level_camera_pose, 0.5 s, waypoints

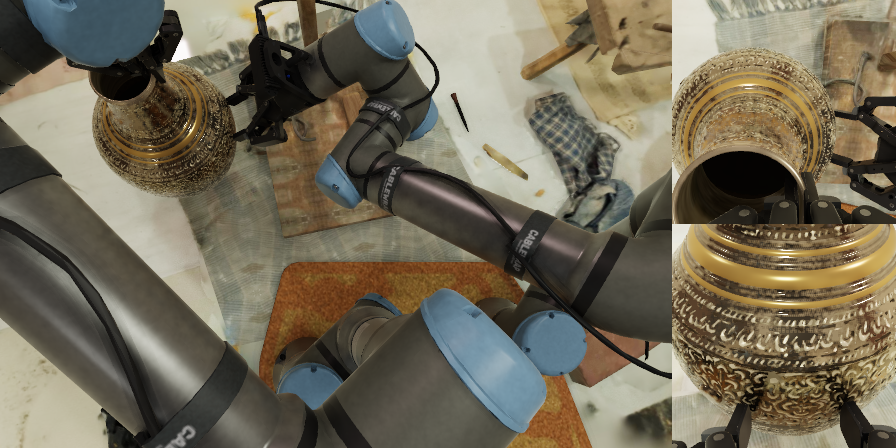R -109 669 275, -75 65 -14, -19 0 98, 61. L -185 500 263, 9 100 2, 95 -9 30, 6. Camera 932, 9 99 14, 100 -10 0
R473667319425565486481500598061 L454625316509600502595491530006

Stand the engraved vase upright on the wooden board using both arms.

R488666316425565486481500598060 L469622314509600502595491530000
